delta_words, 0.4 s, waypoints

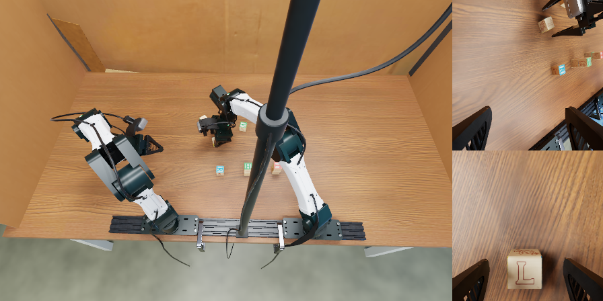R -60 891 555, -39 92 -11, -27 0 96, 65. L -266 767 432, 63 74 23, 78 -59 -22, 66. Camera 930, -1 87 49, 100 1 0

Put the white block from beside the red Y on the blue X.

R right 1 down 14 near 2 tipnear 1 tipright 1 open 1 L tipaway 0 close 1
